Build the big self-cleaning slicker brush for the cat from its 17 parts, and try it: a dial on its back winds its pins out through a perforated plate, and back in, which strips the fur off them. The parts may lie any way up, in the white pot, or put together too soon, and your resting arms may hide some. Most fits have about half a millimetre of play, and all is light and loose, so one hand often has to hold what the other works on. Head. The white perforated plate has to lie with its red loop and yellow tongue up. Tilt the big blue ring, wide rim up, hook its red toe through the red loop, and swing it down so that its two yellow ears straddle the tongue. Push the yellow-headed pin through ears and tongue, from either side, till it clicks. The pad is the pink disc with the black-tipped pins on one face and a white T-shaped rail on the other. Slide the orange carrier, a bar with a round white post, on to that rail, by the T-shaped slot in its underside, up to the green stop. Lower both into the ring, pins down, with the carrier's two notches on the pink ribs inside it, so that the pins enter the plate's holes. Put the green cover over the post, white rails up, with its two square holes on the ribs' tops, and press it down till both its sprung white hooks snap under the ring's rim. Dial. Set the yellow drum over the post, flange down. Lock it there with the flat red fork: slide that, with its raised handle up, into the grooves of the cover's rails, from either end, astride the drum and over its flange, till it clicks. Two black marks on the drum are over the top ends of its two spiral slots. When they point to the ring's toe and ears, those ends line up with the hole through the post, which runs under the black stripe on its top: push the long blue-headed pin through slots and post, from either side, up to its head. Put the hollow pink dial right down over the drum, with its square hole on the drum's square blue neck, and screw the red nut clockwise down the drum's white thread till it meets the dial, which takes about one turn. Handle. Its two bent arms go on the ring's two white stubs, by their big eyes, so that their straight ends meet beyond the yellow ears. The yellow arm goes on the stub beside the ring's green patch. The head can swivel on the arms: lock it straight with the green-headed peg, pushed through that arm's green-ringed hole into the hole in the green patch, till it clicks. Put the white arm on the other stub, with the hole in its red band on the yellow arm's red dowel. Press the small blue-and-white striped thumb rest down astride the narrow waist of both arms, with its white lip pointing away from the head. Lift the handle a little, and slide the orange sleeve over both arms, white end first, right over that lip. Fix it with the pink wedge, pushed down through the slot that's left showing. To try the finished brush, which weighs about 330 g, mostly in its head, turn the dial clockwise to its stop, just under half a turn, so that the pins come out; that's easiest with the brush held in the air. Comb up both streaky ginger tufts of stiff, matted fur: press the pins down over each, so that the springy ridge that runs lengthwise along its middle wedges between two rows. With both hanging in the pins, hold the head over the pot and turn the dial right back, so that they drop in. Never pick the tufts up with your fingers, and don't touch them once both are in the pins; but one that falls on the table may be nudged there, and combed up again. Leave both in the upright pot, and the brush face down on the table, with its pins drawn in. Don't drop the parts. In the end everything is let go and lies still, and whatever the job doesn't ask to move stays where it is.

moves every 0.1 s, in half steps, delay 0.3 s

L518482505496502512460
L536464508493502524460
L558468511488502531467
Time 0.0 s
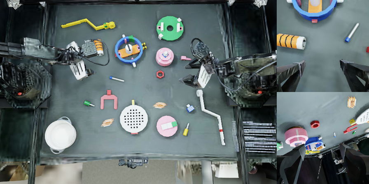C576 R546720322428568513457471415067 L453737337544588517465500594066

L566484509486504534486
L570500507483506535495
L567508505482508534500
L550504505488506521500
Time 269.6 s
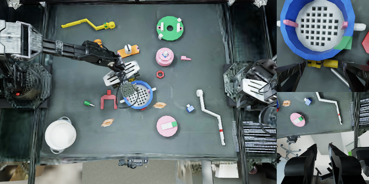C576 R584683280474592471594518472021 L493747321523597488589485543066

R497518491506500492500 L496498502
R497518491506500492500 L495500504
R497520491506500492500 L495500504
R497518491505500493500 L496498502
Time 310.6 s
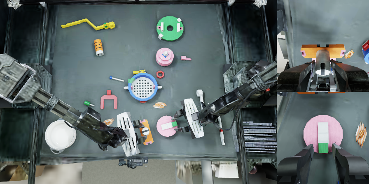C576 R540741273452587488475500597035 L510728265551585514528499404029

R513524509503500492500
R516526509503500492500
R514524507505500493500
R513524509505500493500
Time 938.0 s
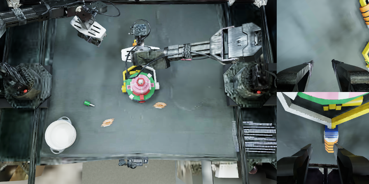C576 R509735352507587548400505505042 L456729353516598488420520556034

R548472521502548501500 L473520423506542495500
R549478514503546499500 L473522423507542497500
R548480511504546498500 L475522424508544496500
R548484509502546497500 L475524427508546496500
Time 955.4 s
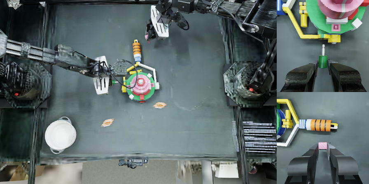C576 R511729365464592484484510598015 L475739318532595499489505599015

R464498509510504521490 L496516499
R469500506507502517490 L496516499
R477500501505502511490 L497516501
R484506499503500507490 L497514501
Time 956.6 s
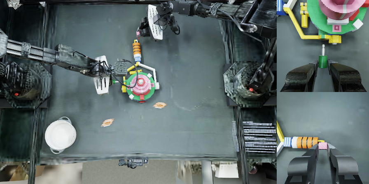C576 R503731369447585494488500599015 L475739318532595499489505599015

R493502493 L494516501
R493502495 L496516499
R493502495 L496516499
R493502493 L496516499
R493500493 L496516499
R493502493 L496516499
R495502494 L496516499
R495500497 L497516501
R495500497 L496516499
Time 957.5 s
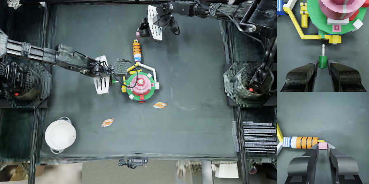C576 R503732369447585494488500599015 L475739318532595499489505599015

R495500497 L494516501
R495498497 L496516499
R495498497 L496516499
R494498498 L496516499
R497498498 L496516499
R496498499 L496516499
R494498498 L494516501498498506490
R496498499 L496516499
R496496499 L496516499
R496498499 L494516501
R495496497 L496516499
R497498498 L496516499
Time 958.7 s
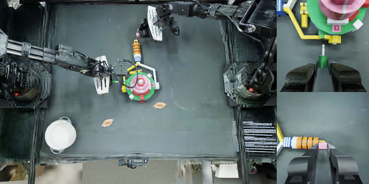C576 R503732369447585494487500599015 L475739318531595499489505599015

R497500498 L497516501
R497504498 L497516501
R496510495 L494516501
R496510492 L494516501
R494508491499500502490 L494516501
R495508494501502503490 L494516501
R493508493 L494516501
R491508492 L494516501
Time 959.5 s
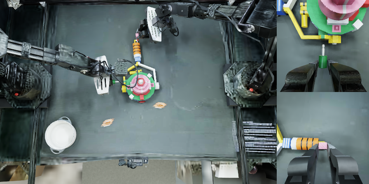C576 R502733368447584494487499599015 L475739318531595499488505599015

R495508494 L494516501
R498504496 L494516501
L494516501
L494516501
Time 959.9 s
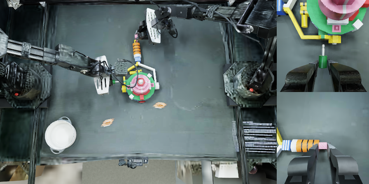C576 R501735367446584494488499599015 L475739318531595499488505599015

L494516501
L494516501
L494516501
L494516501
L494516501
L494516501
L494516501
L494516501
L494516501
L494516501
L494516501
L494516501
L494516501
L494516501
L494516501
L494518501
L494516501
L494516501
L494516501
L494516501
L494518501
R499506497 L493516503
R498508499 L496516502
R497508501 L494516501
R499510502 L494516501
R500510500 L496516499
R501512503 L494516501
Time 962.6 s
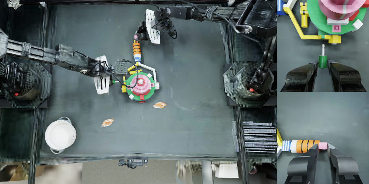C576 R501736367446584494488499599015 L475739318531595499488505599015

R501512503 L494516501
R500514500 L494516501
R500512500 L497516501
R501512503 L496516502
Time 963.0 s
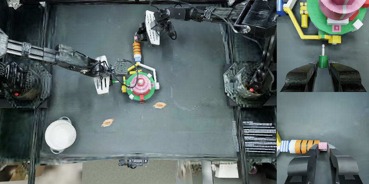C576 R501738367446584494488499599015 L475739318531595499488505599015

R499512502 L494516501
R499510502 L494516501
R502512501 L494516501
R502514501 L494516501
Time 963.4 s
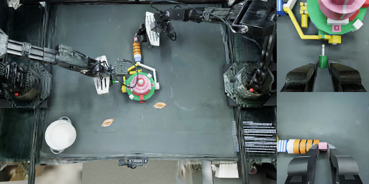C576 R501740367446584494488499599015 L475739318531595499488505599015

R502516501 L494516501
R504514501 L494516501
R500500500500500500490 L494516501
L494516501
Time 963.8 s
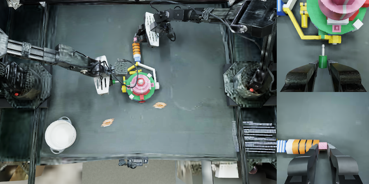C576 R500740367445583494489499599015 L475739318531595499488505599015

L494516501
R502504497 L496514499
L496514499
L497512501
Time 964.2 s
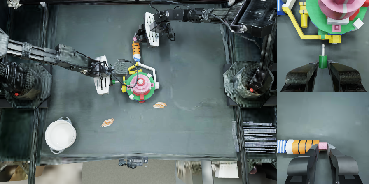C576 R500740367445583494489499599015 L475740318531595499488505599015

L497510501
L497510501
L499508502
L499508502
L499506502
R503504499 L497506501
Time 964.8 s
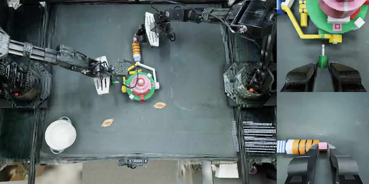C576 R500740367445583494489499599015 L474741318530595499488505599015

L497506501
R501498498500500500515 L497506501
R506496499500500500515 L497506501
R504496498500500500513 L497506501
R504496498 L497506501
R503496499 L497506501
R503494499 L497506501
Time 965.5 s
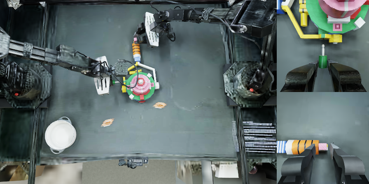C576 R500740367444583495489499599028 L474741318530595499488505599015

R503496499 L499506502
R503494499 L497506501
R503496499 L497506501
R503496502 L499506502
R501494498 L497506501
R503496499 L497506501
R503496502 L499506502
R503496499 L499506502
R503496499 L497506501
R503496499 L497506501
R503496499 L497506501
R500494500 L497506501
R500494500 L497506501
R502496501 L497506501
R502494501 L497506501
R502496501 L497506501
R502496501 L497504501
R502496501 L494508501
R502496501
hold
R499496502 L497504501
L497504501
R499496502
hold
R499488502
R497480501
R494472501
R493466503
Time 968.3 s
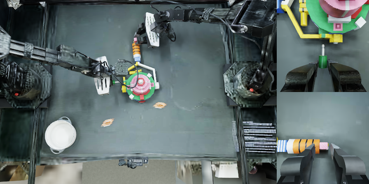C576 R501740367445583494488499599029 L474741318530596499488505599015

R489462505
R486456510
R486464510
R484470509504500505500
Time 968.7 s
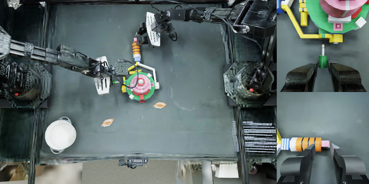C576 R502738366447584493488501599029 L474741318530596499488505599015

R486478510504500505500
R486480510
R484478509503500507500
R484480509503500507500
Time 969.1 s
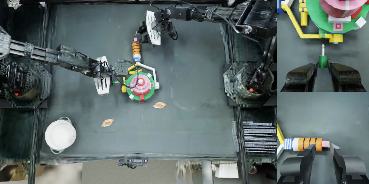C576 R502736366447585493488501599029 L474741318529596499488505599015

R487480508501502506500
R487482508
R486480510
R488482511504500505500
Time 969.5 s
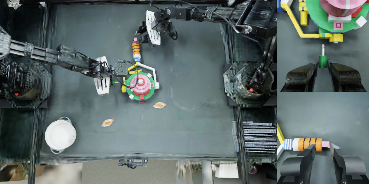C576 R502736366447584493488501599029 L474741318529596499488505599015

R486480510504500505500
R488482511504500505500
R486482510504502505500
R488482511504502505500
R486482510504502505500
R487480508
R487482508
R485480507
R487482508
R485480507501500506500
R485480507501500506500
R487482508
R486482510504502505500
R488482511504502505500
R488482511504502505500
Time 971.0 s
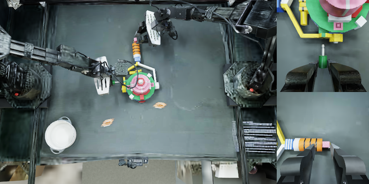C576 R502736365447584492487501599029 L474741318529596499488505599015

R488482511504502505500
R486482510503502507500
R487482508504502505500
R489484509
R490484508
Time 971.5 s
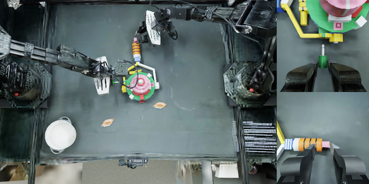C576 R502736366447584493488501599029 L474741318529596499488505599015

R488482506
R487482508
R483476507501500506471
R482474509501500506471
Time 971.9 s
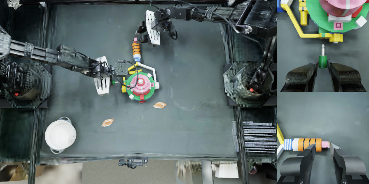C576 R501736366447584493488500599029 L474741318529596499488505599015

R479472510501502506484
R479476510
R484484509
R488492506
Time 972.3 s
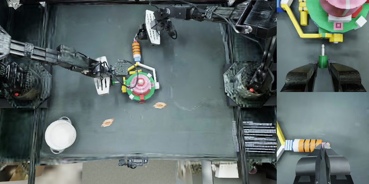C576 R501735366447584492487501599000 L474741318529596499488505599015

R491500503
R493504503
R496504502
R497504501
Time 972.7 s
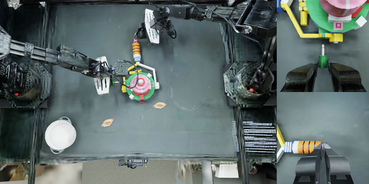C576 R500734367446584493488500599000 L474741318529596499488505599015

R498504503
R496502502
R495502504
R495500504
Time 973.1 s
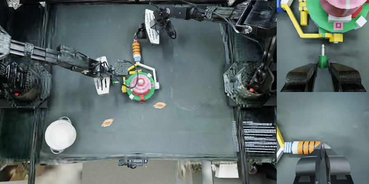C576 R500735366445583494488500599000 L474741318529596499488505599015

R495500504
R496502502
R496502502
R495500504
R495502504
R495500504
R493500503
R496500502
R495500504
R496502502
R496502502
R495500504
R496502502
R495500504
R496502502
R493500503
R496502502
R496500502
R495502504
R495502504
R495504504
R496508502
R496510502
R496514502
R497516501
R499518502
R497516501
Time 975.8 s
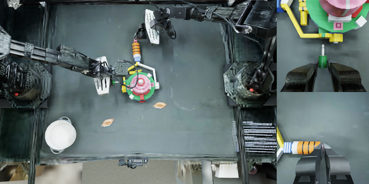C576 R500735366445583494488499599000 L474741318529596499488505599015

R497518501
R497518501
R497520501
R498520503
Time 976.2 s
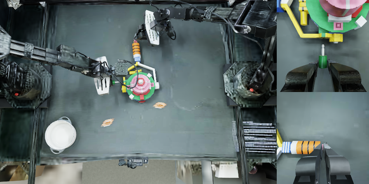C576 R500736366444583494488499599000 L474741318529596499488505599015

R502526501
R503524499
R503522502
R504522501
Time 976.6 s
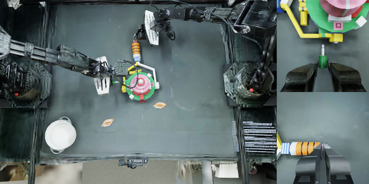C576 R499737367443582494488499599000 L474741318529596499488505599015

R503522502
R504522501
R503522502
R504522501
R504522501
R504522501
R504522501
R504522501
R503522502
R504522501
R504522501
R504522501
R503522502
R503522502
R504522501
R504522501
R503520499
R504522501
R503522502
R503522502
R503522502
R504522501
R508504498
R508482496501500498500
R525472478499498494500
R538464463497498493500
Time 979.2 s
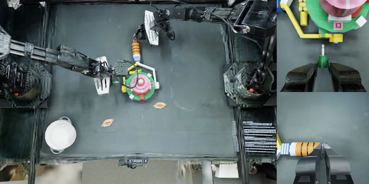C576 R499737367443582495489499599000 L474741318529596499488505599015

R545468449497498491500
R548484441497500486500
R545494446497498486500
R544498443499498487500 L498510499
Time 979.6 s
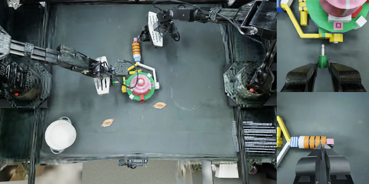C576 R506733361448585492488502599000 L474741318529596499488505599015

R548502441500498486500 L497520498501500503490
R543502445500500486500 L492526497
R541506441502500487500 L494522498
R544510440503500485500 L493518500
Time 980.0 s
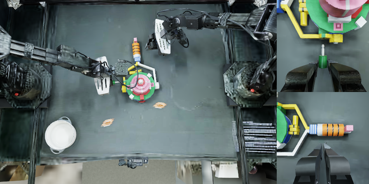C576 R515733350457590490488505599000 L475742318530595499488505599015

R538510446504498488500 L494514498
R539514444505500486500 L495514497
R538518441507500486500 L495514497500498500490
R532516450506500487500 L494514498
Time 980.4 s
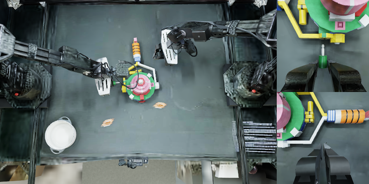C576 R523734340465593491488505599000 L475745318529596499487505599015

R522522454507498490500 L492514497
R514524466506500492500 L493514495
R512528465506500492500 L495514497
R503528475503500495500 L495514494
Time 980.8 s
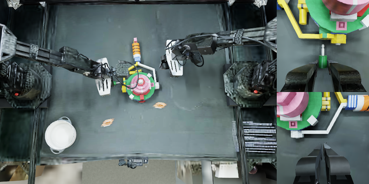C576 R529737331473596494490503599000 L475746318530595499486505599015

R495530482 L493514495502500501490
R495532489 L496510495
R497526493 L495510494
R497522493 L493508493
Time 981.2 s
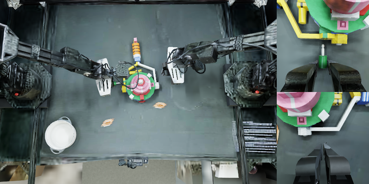C576 R530740326475597497489501599000 L475747318530595500485505599015

R497522493 L492508494
R496524495 L492508494
R495522494 L493506495
R496522495 L493506495
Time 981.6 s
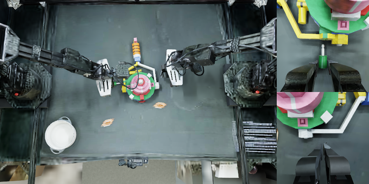C576 R529742325475597497489501599000 L475748318531595500485505599015

R495518497 L493506495
R495514497 L493504495
R497512498 L493504495
R497512501 L493504495
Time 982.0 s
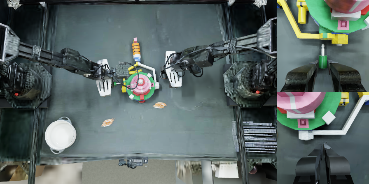C576 R529744324475597497489501599000 L475748318531595500485505599015

R496510499 L495506494
R498510499 L492506494
R498508499 L493506495
R498510499 L493504495
R498510499 L495506494
R498510499 L493504495
R498510499 L495506494
R497510501 L493504495
R498510499 L493504495
R498510499 L493504495
R498510499 L493504495
R497510501 L495504494
R498510499 L496504495
R498510499 L497504498
R497508501 L496504499
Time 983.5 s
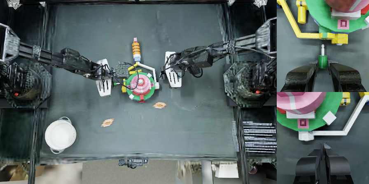C576 R529745324475597497489501599000 L475748318530595500486505599015

R498510499 L494504498
R498508499 L494504498
R496508499 L497502498
R497510498 L498504499
R498510499 L498504499
R498508499
R497508501
R497508501
R497510501
R498510499
R498510499
R494508498 L500498500
R489508498 L500496500499500497490
R488506496 L506492499501500496490
R485506497 L510488500
R485506497 L513484502499500494490
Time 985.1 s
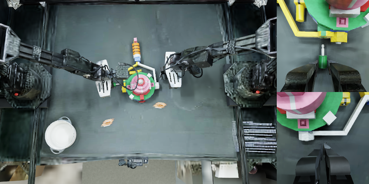C576 R529745324476597497489501599000 L474749317530595500486505599015

R485506497 L513484502499502494490
R487506498 L515484503
R487508498 L515486503
R482508497 L517488504
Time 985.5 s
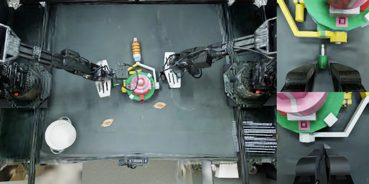C576 R528745323476597497489501599000 L474749317530595499486505599015

R482508497499502497500 L521486505
R485506497 L518488505
R487504498 L515490506
R489504498 L511492505
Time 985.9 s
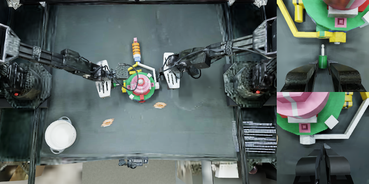C576 R527746323476597497490501599000 L475748317531595499487505599015

R490504500 L511490505
R488504499 L511492505
R488504499 L511490505
R492506502 L511492505
